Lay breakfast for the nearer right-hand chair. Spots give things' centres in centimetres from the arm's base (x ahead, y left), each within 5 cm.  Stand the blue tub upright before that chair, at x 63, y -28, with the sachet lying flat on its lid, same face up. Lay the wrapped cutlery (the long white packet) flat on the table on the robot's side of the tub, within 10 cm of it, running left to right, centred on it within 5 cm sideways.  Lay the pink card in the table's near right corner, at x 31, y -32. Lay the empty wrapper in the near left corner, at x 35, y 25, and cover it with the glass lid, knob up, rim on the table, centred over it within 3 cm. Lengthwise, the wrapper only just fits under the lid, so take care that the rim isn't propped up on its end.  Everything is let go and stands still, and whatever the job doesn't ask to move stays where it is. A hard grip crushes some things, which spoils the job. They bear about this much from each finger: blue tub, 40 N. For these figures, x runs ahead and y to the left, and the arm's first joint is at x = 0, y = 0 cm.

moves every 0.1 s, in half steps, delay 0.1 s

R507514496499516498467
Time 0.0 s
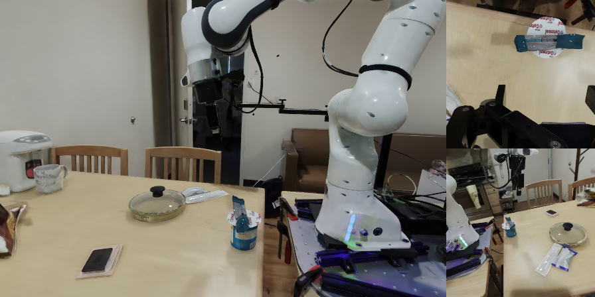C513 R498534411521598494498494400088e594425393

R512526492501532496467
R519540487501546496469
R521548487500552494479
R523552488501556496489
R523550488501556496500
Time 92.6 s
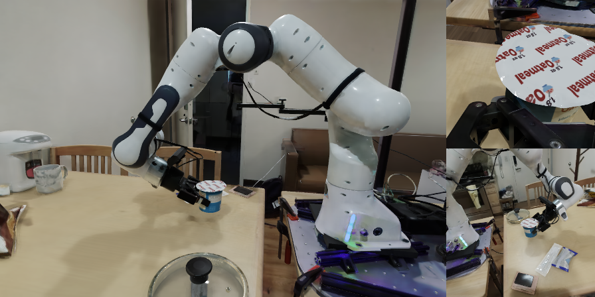C513 R490585430589546502502499400072e511473402

R429504577502454493490
R429504577502456493490
R431502578502456493490
R431504578502456493490
R430504580502456493490
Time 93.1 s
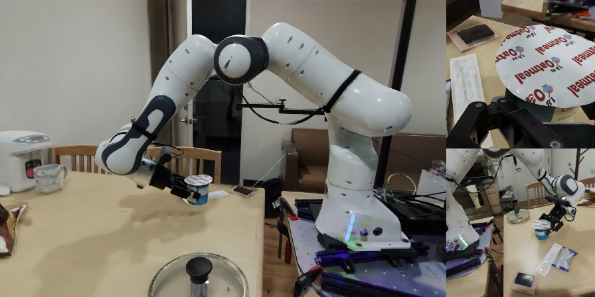C513 R478584443585546527530499405072e509479400

R427508579503456495490
R426512580503456497490
R426514582503454497490
R426514582501454497490
R426512582501454497490
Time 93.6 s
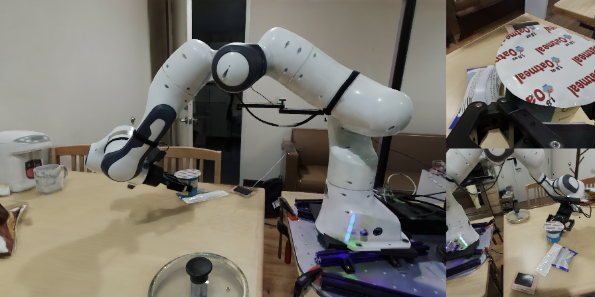C513 R467584456575545549555499416072e507482398

R426510582502454499490
R426510582504454499490
R428510581503454497490
R431512578503454497490
R435512577501454497490
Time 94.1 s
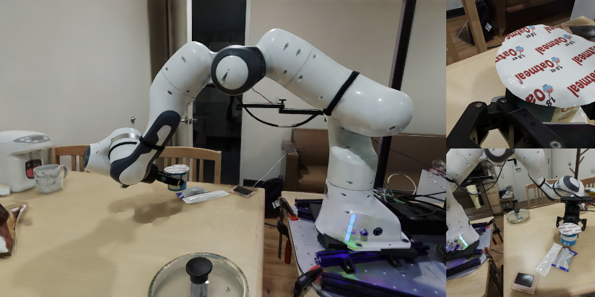C513 R453584470558545568576500435072e507483398

R437512576501454497490
R439510575501454497490
R440512573501456497490
R444516567501458497490
R460516549499468498490
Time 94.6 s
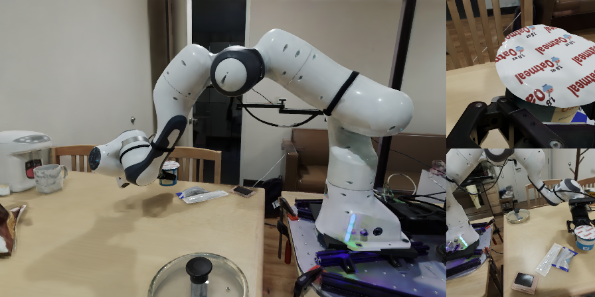C513 R441584483537544582591501458072e507483399

R474532536499478498490
R484544527497486499490
R486550522499490498490
R486552522499492498490
R484548520499492498490
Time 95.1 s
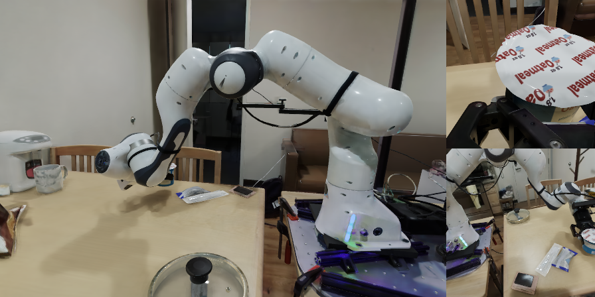C513 R438589487531544584594499466072e507485400

R480542522500494500490
R479532520
R480530517
R482532516
R484536514
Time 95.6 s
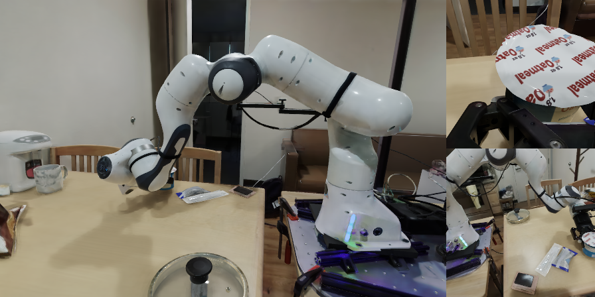C513 R437592488530544585594499467072e506488401

R485538513
R485534513
R485528513
R486522515
R488520515
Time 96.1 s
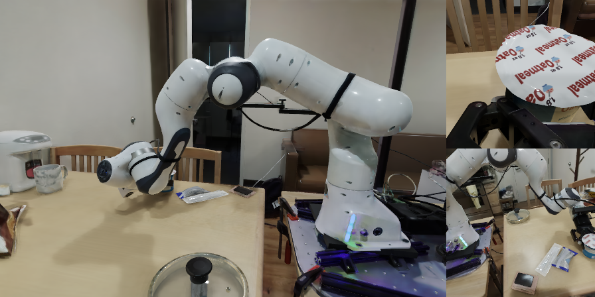C513 R437595488530543585595499468072e506490401

R488518515
R489518512
R492516507
R496510499
R496504495
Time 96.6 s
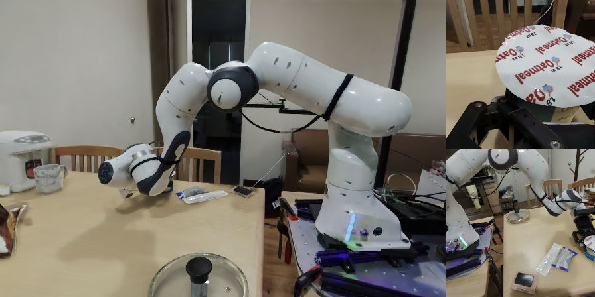C513 R436597490529543586595499469072e505492403

R498502494
R500502494
R503502495
R503502497
R503502497
R503502497500500500517
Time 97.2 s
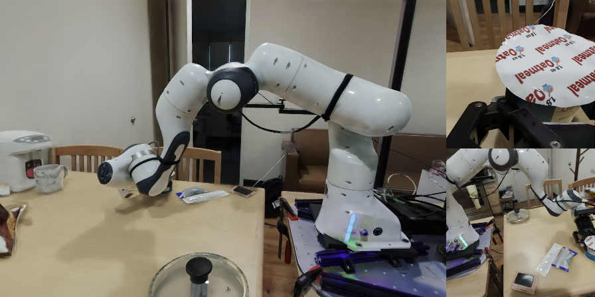C513 R435597490528544585595500469072e505493403

R503502497500500500517
R503502497500500500517
R504498499500500500510
R505494503
R504492505
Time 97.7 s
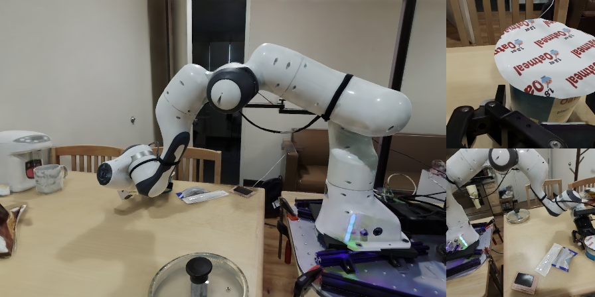C513 R435598489528544585595499469088e505493403

R504492505
R504492505
R503492503
R503492501
R502494499
R502494499
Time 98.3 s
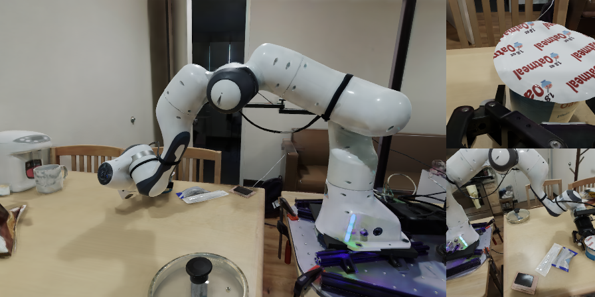C513 R435598490528544585595499469088e505493403

R501494497
R501496497
R503496497
R503498497
R503500497
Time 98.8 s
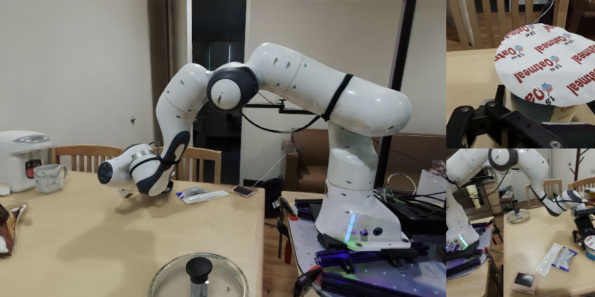C513 R435597490528544585595500469088e505493403

hold
hold
hold
hold
hold
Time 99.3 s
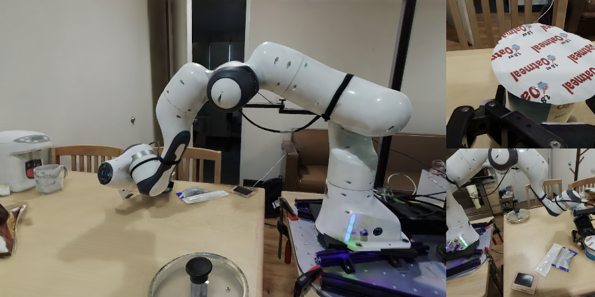C513 R436597489528544585595500469088e505492402

hold
R490492478
R482484453
R477474432
R476466417
R484444415
R488424415499508496500
R514412442487514500500
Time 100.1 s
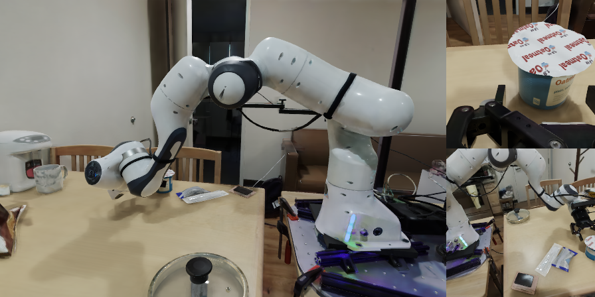C513 R429589477525542587596502472088e506487397

R539408466477520501500
R572434488466524505481
R595460500460526507481
R606488502454526509483
R605506499453524511493
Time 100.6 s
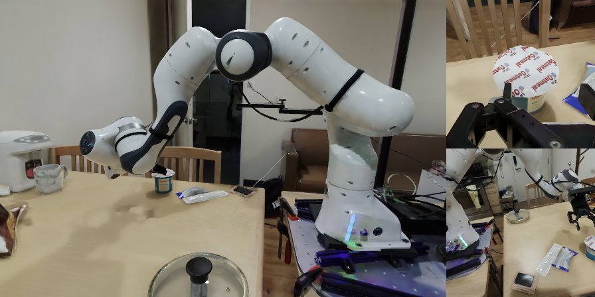C513 R438576475533555577591503459069e512472398

R602512495453524516500
R598512490453524518500
R595512489454524520500
R592514490456522521500
R590516491457522523500
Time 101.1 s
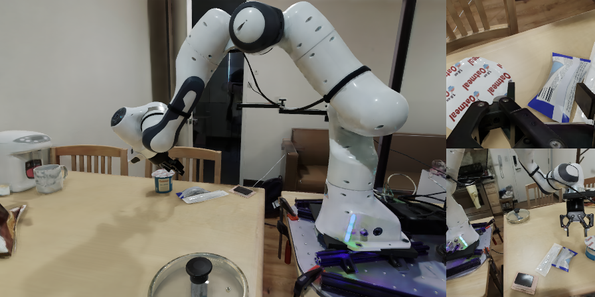C513 R456579477536575556583502444069e522458407

R586518492460522524500
R584518493460522526500
R580518494461520528500
R578516495463520529500
R577516497464520531500
